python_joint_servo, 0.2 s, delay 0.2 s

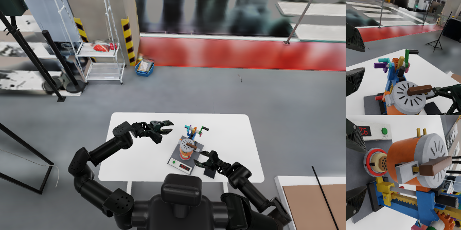R joints 7 -57 15 -127 -37 31 13, 417 -145 111, 55 62 -56, 76 -65 3, 62. L joints -75 60 -75 -111 7 0 -34, 529 38 320, 40 -75 -52, -55 26 -80, 31. Camera -109 45 1399, 56 -1 -83, 2 -100 2
right.servo_j([0.129, -0.994, 0.267, -2.209, -0.654, 0.533, 0.233])
right.gripper.move(0.062)
left.servo_j([-1.311, 1.039, -1.315, -1.938, 0.122, -0.006, -0.592])
left.gripper.move(0.031)

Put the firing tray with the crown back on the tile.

right.servo_j([0.089, -0.913, 0.328, -2.189, -0.622, 0.531, 0.201])
left.gripper.move(0.032)
